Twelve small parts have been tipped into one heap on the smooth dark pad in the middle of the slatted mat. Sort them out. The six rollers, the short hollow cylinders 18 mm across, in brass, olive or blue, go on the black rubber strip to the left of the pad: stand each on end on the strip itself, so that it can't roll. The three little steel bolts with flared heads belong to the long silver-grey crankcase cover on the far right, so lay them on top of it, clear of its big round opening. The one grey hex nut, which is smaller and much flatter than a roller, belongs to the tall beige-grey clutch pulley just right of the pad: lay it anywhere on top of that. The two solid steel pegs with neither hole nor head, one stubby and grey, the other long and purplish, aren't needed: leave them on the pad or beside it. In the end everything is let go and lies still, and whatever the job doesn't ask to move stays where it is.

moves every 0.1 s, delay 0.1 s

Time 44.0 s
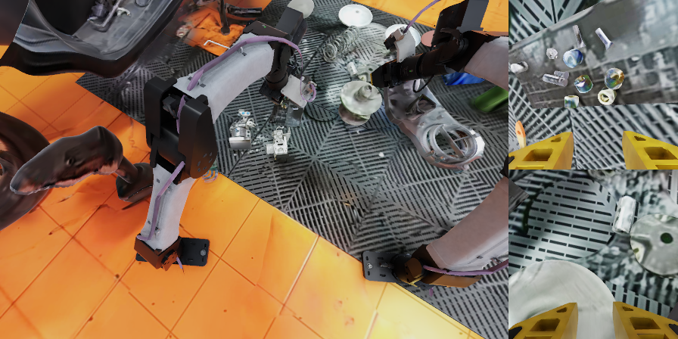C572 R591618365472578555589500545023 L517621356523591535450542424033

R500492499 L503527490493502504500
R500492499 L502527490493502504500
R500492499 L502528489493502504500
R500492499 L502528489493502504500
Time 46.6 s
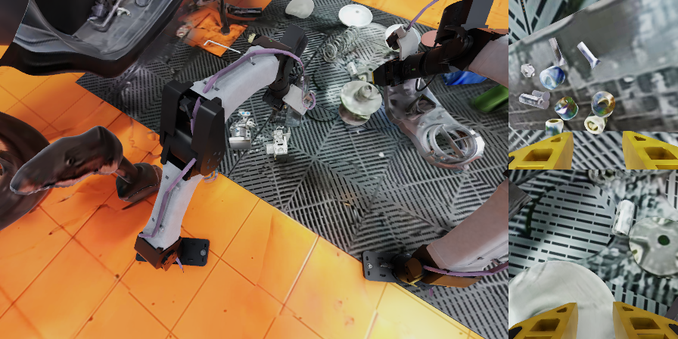C572 R591616364471578556589500545023 L519631356521592532448538423033

L506522498497501501500
L505522497497501501500
L504522496496501501500
L504522496496501502500
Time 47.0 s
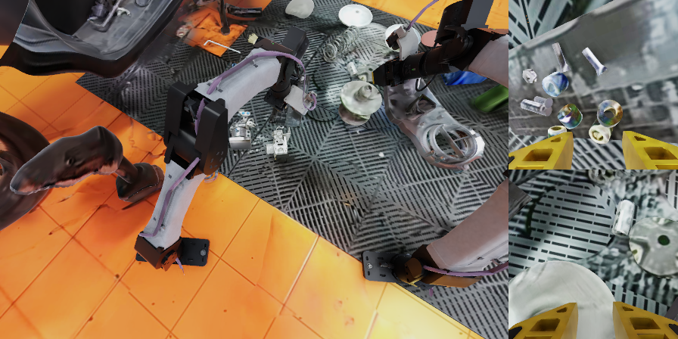C572 R591616364471578556589500545023 L520632357522592533448539424033

L503522495496501502500
L503521495496501502500
L502518494496501502500
L502518494496501502500
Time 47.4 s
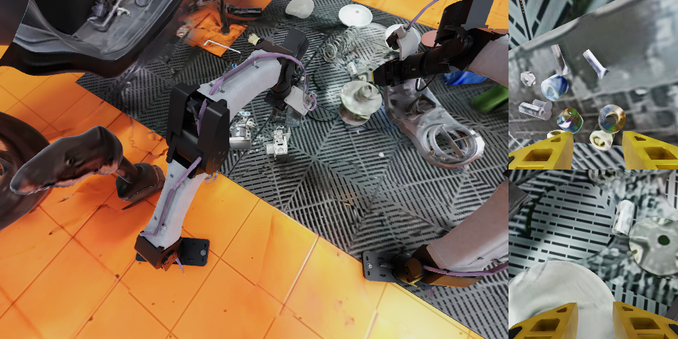C572 R591616364471578556589500545023 L521633357522592532448539424033

L502517494496501502500
L502517494496501502500
L502517494496501502500
L502517493496501502500
L502518493496501502500
L501518493496501502500
L501518493496501502500
L501518493496501502500
L501518493496501502500
L501518492496501502500
L501517493496501502500
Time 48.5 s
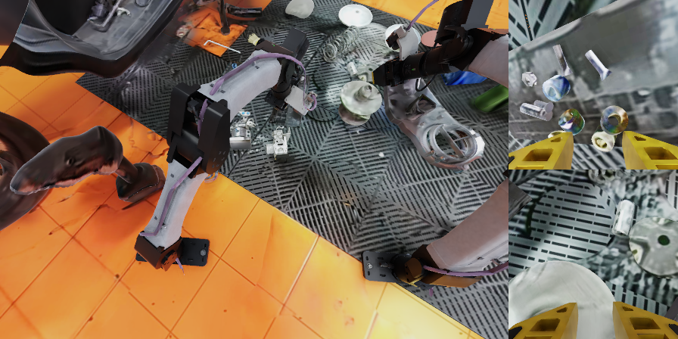C572 R591616364471578556589500545023 L521634357522592533448539424033

L501516493496501502500
L501516493496501502500
L501515493496500502500
L501514493496500502500
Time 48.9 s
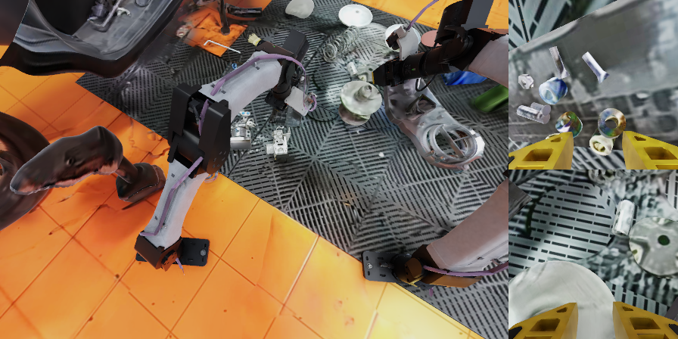C572 R591616364471578556589500545023 L521634357522592532448539424033

L501513493496500501500
L500512494497500501500
L500512494497500501500
L500512494497500502500
L500513493496500502500
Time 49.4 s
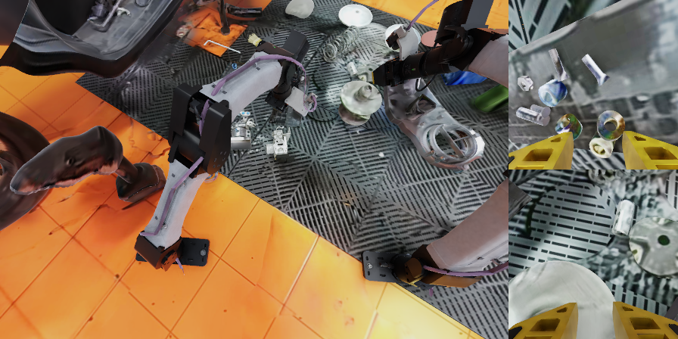C572 R591616364471578556589500545023 L522635357522592532448539424033

L499513493496500502500
L499513493496500502500
L499513493496500502500
L499513493496500502500
L499512493496500502500
L499512494496500502500
L500509495497500501500
L501504497
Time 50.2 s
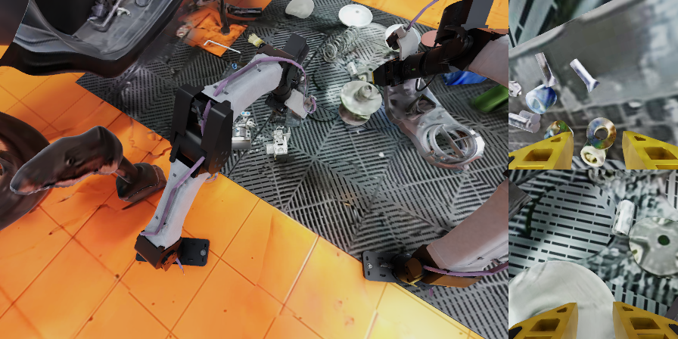C572 R591616364471578556589500545023 L521637356521593530447537423033

L501501498
L501501498
L501501498499500500468
L501501498499500500468
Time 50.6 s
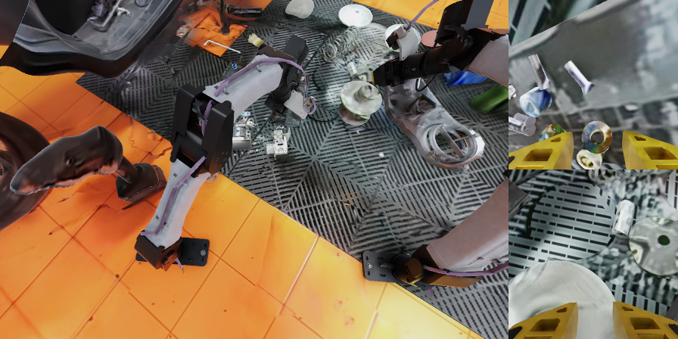C572 R591616364471578556589500545023 L521638356521593530447536423025

L501501497499500500484
L501501497499500500484
L501501498499500500484
L501501498
L501501498
L501501498
L501501498
L501501498
L501501498
L501501498
L501501498
L501501498
hold
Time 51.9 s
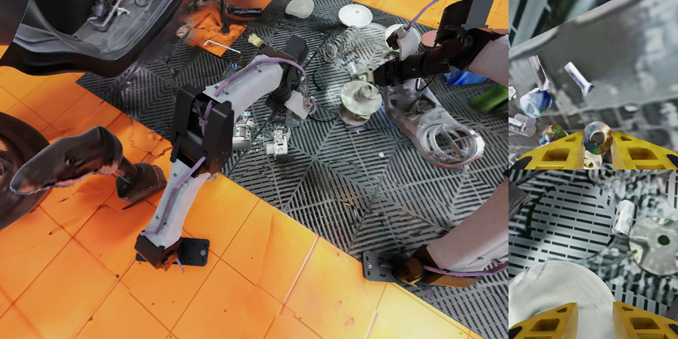C572 R591616364471578556589500545023 L521638356520593530447536423017

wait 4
R500496500 L501490502502500499490
R499492500501500500500 L501480503504500497490
R497486500503500500500 L501465505506499495490
R495479500504500500500 L501451508508497493490
R494476500504500500500 L500444509509496492490
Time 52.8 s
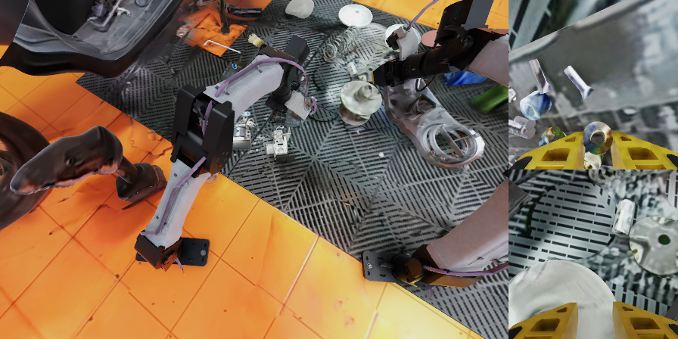C572 R591616364471578556589500545023 L522637356521593529448536423017

R487475499504501500500 L494445514509490490490
R480478498503503500500 L488454518507484488490
R472485497501504500514 L482467520504478487490
R467491496499504499514 L476476523502475487490
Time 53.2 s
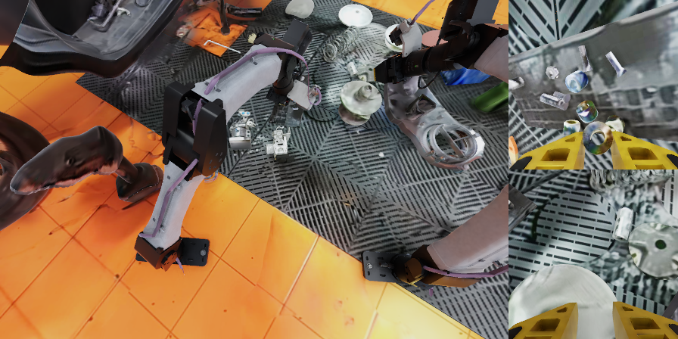C572 R588613364472577558590500544026 L522628358525590536457543421017

R469496496499505499508 L473479524502473487490
R473497496499506499500 L475477524503473486490
R475497495499507499500 L476474523504474486490
R475495497500507499500 L477470523505474485490
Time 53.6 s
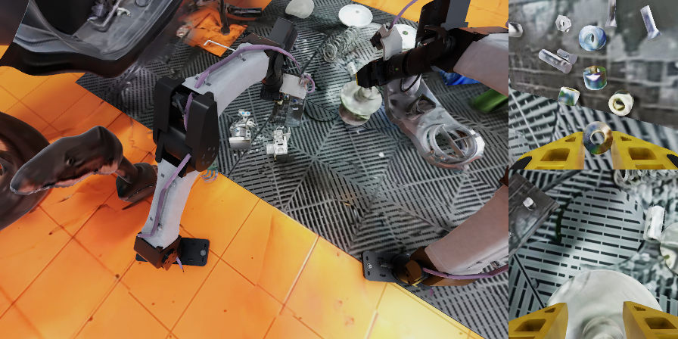C572 R578615361473579555590501543037 L515630363523589538483543411017

R474493497501507499500 L476468524505474485490
R474493496502507499500 L475468524505473484490
R474492496502507499500 L475469524506473484490
R475492496502508499500 L474471522505473484490
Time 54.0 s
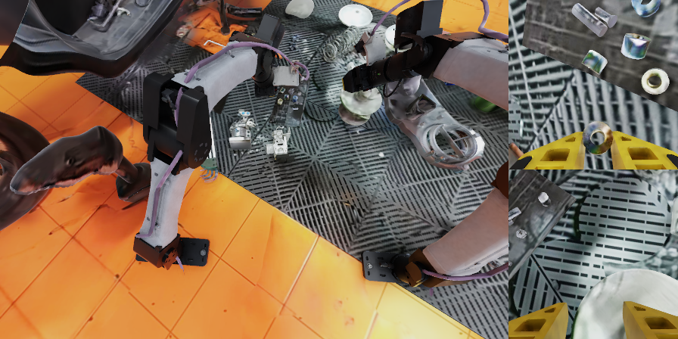C572 R569617359476582552592502540037 L508629368523587543510542410017

R475492497503508499500 L474470522506474484490
R475493495503508499500 L474469522506474484490
R476493494503508499500 L473469522506474484490
R476492494503507500500 L473468522507474484490
